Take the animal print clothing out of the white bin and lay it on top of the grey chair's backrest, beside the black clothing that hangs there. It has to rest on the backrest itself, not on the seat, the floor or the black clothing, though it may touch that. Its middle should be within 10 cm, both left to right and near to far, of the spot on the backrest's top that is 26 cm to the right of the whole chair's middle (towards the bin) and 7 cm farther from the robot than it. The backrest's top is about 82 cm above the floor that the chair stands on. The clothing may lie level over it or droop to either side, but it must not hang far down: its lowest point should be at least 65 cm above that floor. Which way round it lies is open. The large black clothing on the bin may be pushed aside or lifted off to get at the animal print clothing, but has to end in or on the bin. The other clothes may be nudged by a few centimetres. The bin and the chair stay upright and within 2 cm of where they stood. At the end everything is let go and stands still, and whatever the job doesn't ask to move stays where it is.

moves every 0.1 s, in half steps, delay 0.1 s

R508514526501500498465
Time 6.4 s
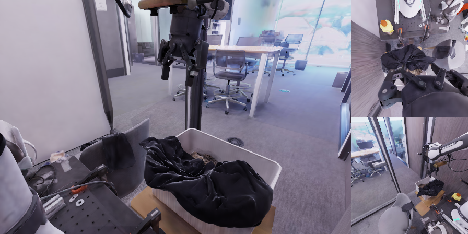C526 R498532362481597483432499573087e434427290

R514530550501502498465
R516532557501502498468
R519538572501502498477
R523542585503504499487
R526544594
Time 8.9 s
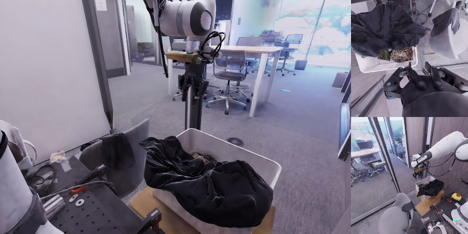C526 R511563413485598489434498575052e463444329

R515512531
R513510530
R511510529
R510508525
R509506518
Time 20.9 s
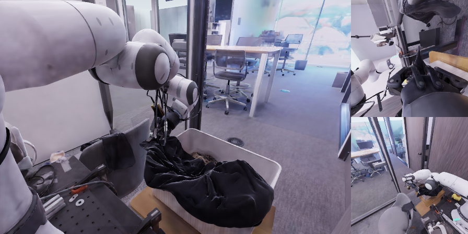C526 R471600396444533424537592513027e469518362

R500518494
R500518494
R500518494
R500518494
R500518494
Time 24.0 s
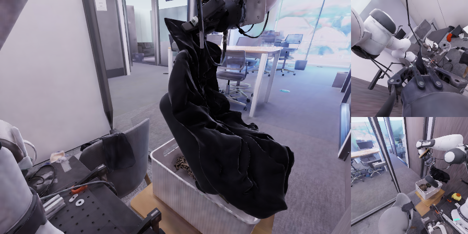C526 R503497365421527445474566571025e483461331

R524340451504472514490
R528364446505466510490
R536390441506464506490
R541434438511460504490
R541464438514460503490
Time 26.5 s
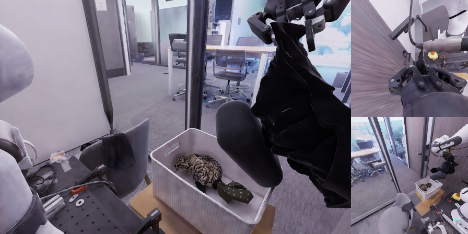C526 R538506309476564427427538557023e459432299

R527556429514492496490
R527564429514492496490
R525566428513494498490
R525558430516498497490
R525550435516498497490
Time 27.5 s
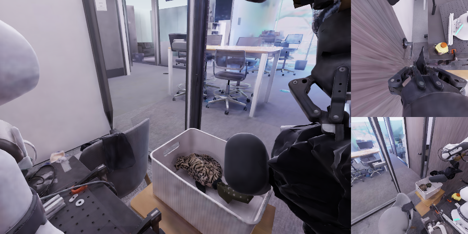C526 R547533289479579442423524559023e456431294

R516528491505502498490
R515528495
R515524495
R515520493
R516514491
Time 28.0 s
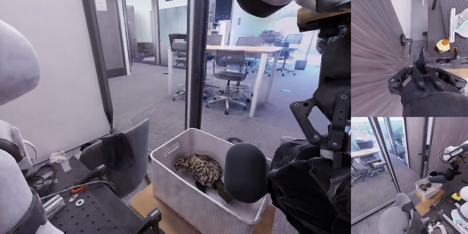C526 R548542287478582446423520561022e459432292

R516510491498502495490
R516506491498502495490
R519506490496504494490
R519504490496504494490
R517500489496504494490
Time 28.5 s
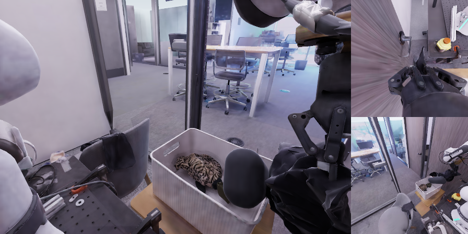C526 R548546287478582447423519561022e461433291

R517494489496502494490
R516490491496502494490
R516488491496502494490
R516486491496504494490
R516486491496504494490
R516486491496504494490
R516486491496502494490
R516486491496502494490
R515488493496502494490
R513488492496504494490
R513488492496504494490
R513494492496504494490
R513500492496504494490
R516506491496504494490
R516508491496504494490
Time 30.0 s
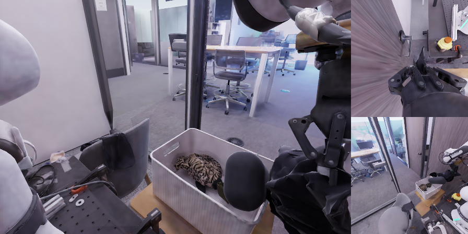C526 R548547286478582447423519561022e462433291

R514510490496504494490
R514510490496504494490
R515512488496504494490
R515510488496504494490
R515510488496504494490
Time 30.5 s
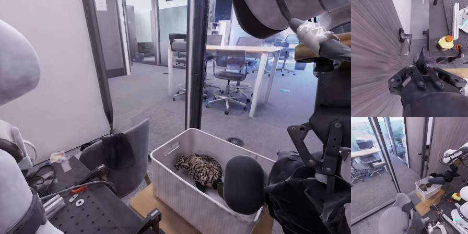C526 R549551286478582447423518561022e465434290

R515510488496504494490
R515512488496504494490
R515510488494504494490
R515510488494504494490
R515512488494504494490
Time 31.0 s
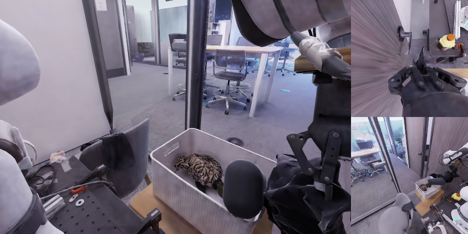C526 R549554286478582447422518560022e467435289

R513512488494504492490
R514510486494504492490
R514512486494504494490
R512514485494506494490
R512518485496506494490
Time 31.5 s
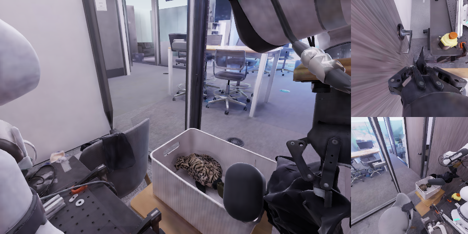C526 R550557286479582447422519560022e468436289

R512518485495504496490
R512520485493504495490
R512522485493504495490
R500500500500500500490
R500500500
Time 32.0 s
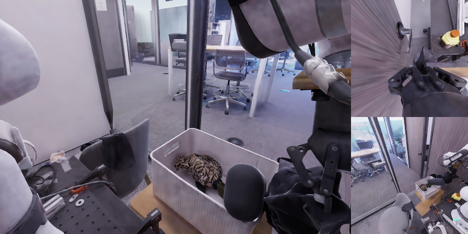C526 R551559286479582447423519561022e470436288

hold
hold
R500496500500500500514
R500496500500500500506
R500496500500500500506
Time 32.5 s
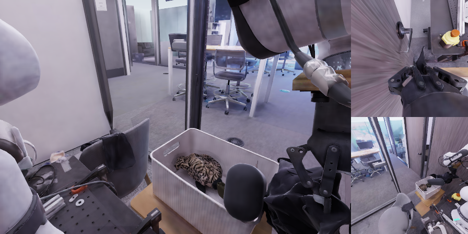C526 R551559286479583448423519561022e470437288

R498496499
hold
hold
hold
hold
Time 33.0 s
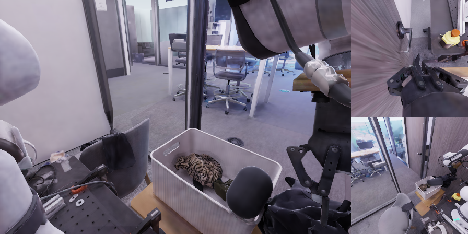C526 R551559286479583448423519561028e470437288

hold
hold
R497498501500500500508
R497500501499500502508
R497500501499500502506
hold
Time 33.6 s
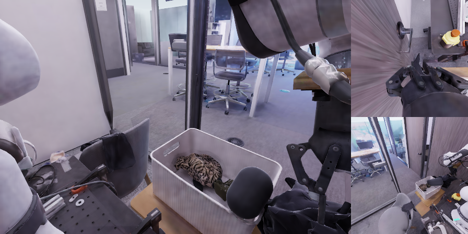C526 R551559286479583448423519561036e469436288

hold
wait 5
R497500501499500502511
R497500501499500502511
R497500501499500502508
hold
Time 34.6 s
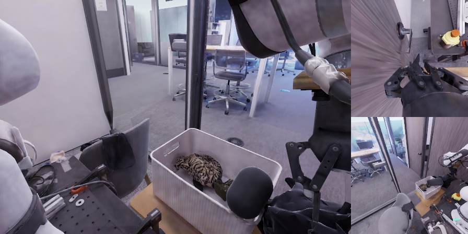C526 R551559285479582447423519561047e469436288

hold
hold
hold
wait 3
R502500501500500500514
R502500501501500498514
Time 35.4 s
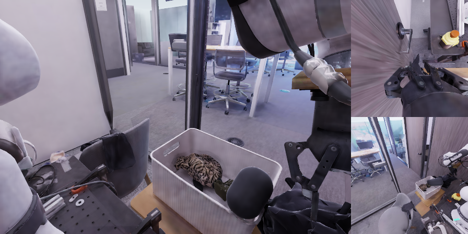C526 R550559286479582447423519561048e470437288

R503500499501500498511
hold
hold
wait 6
R509472516501500498509
R514446533501500498509
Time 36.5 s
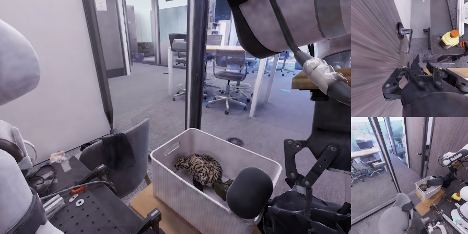C526 R550559286479582447423519561062e469436288

R517420561503498499524
R513400583501494503517
R503412588511482504515
R495434585522472504506
R486458576528466504500
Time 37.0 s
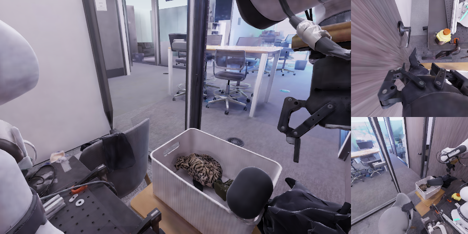C526 R554547299482585451421517559087e466435291

R484474569532462501500
R480488567532460499500
R475496565532460499500
R471498564532460499500
R470500561533460497500
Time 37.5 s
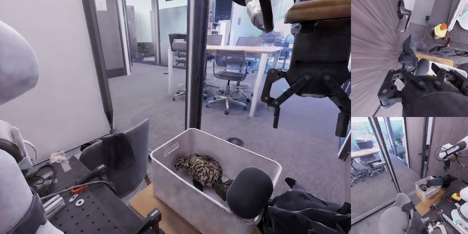C526 R553542314489593466411506544087e458432294

R467502563531458496500
R465504564531458496500
R457510568523458495500
R451514572515458495500
R449516571506462494500
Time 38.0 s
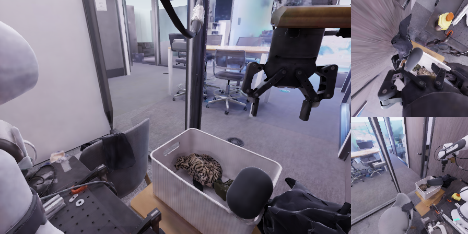C526 R548542330496599487402499519087e448429298

R445520572505462493500
R445522572505462493500
R445522565505462493500
R446524563506462494500
R445524565506462494500
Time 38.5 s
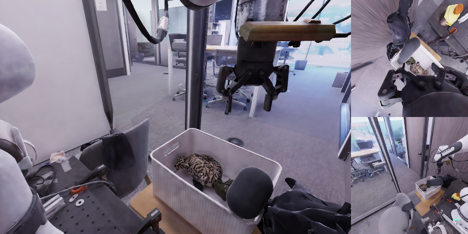C526 R541545344501600491400501499087e443429300

R448524562506464496500
R448524564504464495500
R446524568505462493500
R447524566506464494500
R446526568506462494500
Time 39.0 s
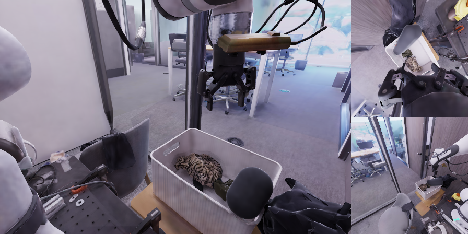C526 R532549358504600496403503477087e440429302

R446526568506462496500
R449526567506464496500
R450534569508464496500
R449540571508462496500
R452544570507462498500
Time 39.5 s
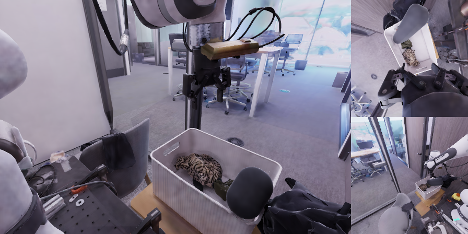C526 R522552372508600501410507456087e439429303

R456560563507464498500
R462572559505464498500
R467580552505466498500
R473566541504474499500
R477562534504480499500
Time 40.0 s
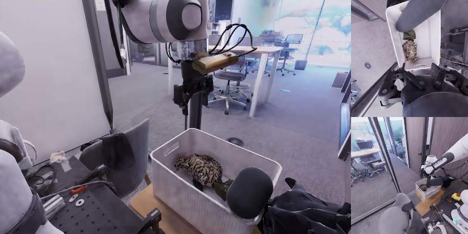C526 R515562384509599506423511437087e447430304

R481556529503484499500
R484550526503486499500
R486546523503488499500
R488540521503490499500
R491532518503492499500
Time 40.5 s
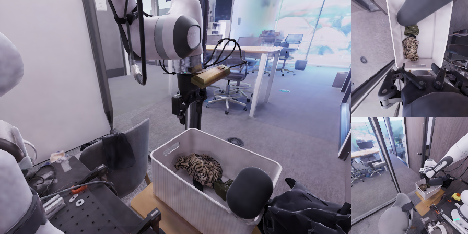C526 R512570388509599508430512429087e457433305

R491528518503494499500
R493524519503494499500
R493522519503494499500
R495522520503494499500e521512514
R496518518
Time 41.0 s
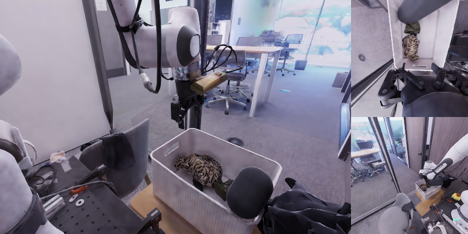C526 R511575389509599509434513426087e462435306

R497512516
R497508514
R500504513
R500504511
R500504511
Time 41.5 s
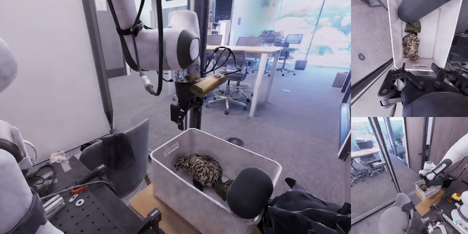C526 R510576390509599509434513426087e463435307

R499504510
R499504510
R497504508
R499504508
R500504506
R500504506
R497504508
R497504508
R497504508
R500504506
R500504506
R500504506
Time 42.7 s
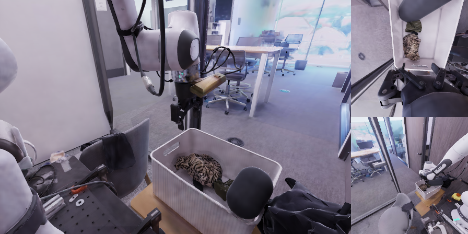C526 R510576390509599510435513425087e463435307

R498502506
R498502506
R499502504
R499502504
R499502504
R499502504
R499502504
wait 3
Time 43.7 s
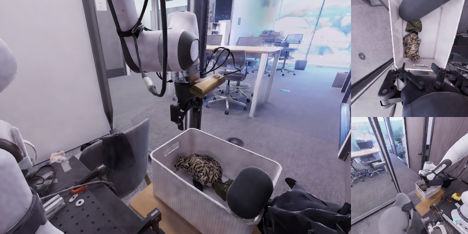C526 R510577391509599510435514425087e464436308

hold
hold
R505524498506498496500
R509550493512498491500
R507580487517496489500
R500600481518496491500
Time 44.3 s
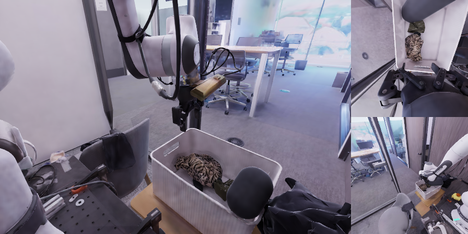C526 R513579391514598514436519425087e466437309

R494598481515496493500
R495584490513496494500
R499562497511498493500
R508562507512496489500
R513564511513496488500
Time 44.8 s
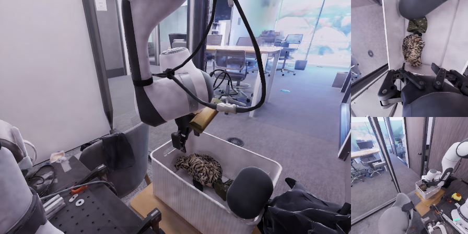C526 R512596387518596523440529426087e471446322

R517576512513496488500e408604694
R525582513512496485500e427614671
R530584506508496484500
R523568495502494488500
R524554492501496492500
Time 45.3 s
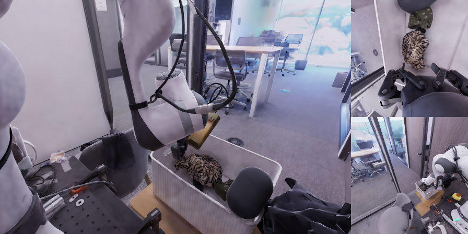C526 R512607389522593530441537428087e460459348

R525538494503498492500e521540518
R524530498505498493500e527528507
R513524498
R508524496
R510522497
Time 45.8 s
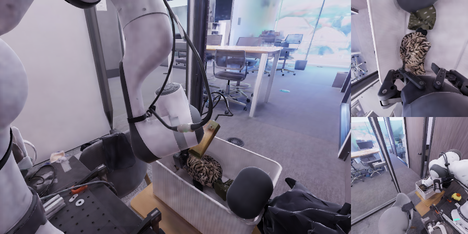C526 R515614389525592531444540428087e460468354

R510522497
R511524500505500498500
R509522499e547508481
R506516496
R503508491
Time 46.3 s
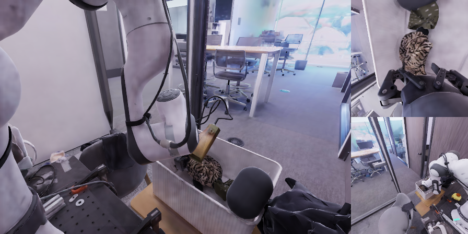C526 R516618390526591532444542428087e464470354

R503502491
R503500492
R500500494
R500500494
R501500492
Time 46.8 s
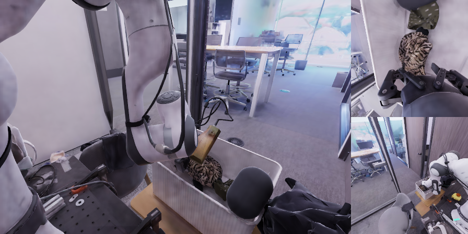C526 R516618390526591533444542428087e465470353

R501500492
R501500492
R501500492
R501500492
R501500492
R499498491
R498496495
R495496496
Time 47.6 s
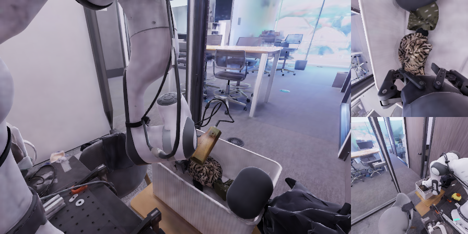C526 R517619389526591533444542429087e467470352

R494494498
R494494498
R494494498
R495494496
R495494496
R495494496
R497494497
R497494497
R497494497
R497494497
R498502499
R501510503
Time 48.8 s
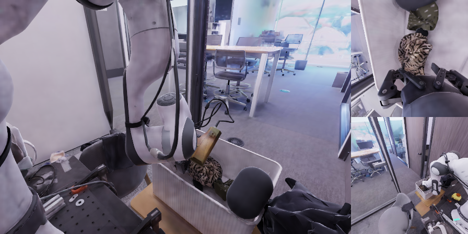C526 R517619389526591533444543429087e468470352

R504516506
R507522509
R511528512
R514534515
R519536519e523534506
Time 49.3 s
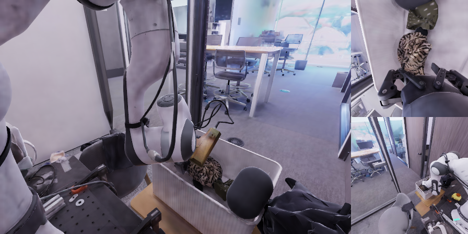C526 R516620389526591533444542429087e469471352

R520536520501500498500e526536505
R524534523
R524532521501500498500
R524528523
R524524523501498496500
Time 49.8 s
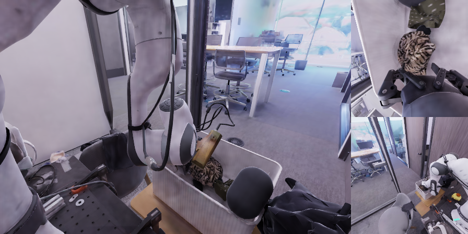C526 R519623392527590535444544430087e471474352

R522522523
R522520523
R523518525
R525516526e518516496
R524516521e518516496
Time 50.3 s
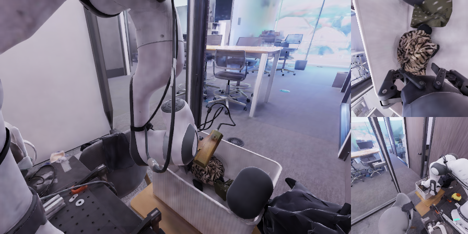C526 R520624394527589536445545430087e472475352

R521516518
R520516516
R518516515
R518516515
R518516515
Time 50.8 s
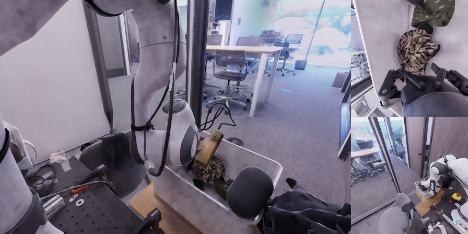C526 R521624395527589537445546430087e474475351

R518516515
R518516515
R515510512
R512504508499500496500
R509498505
R507496505501500496500
R508498507
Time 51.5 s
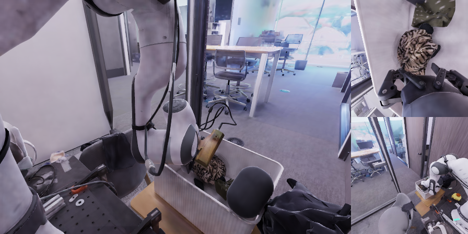C526 R522624395528589536445546430087e474475351

R511500512504500495500e512506496
R511502512e513506494
R512504515
R516504516
R515502518
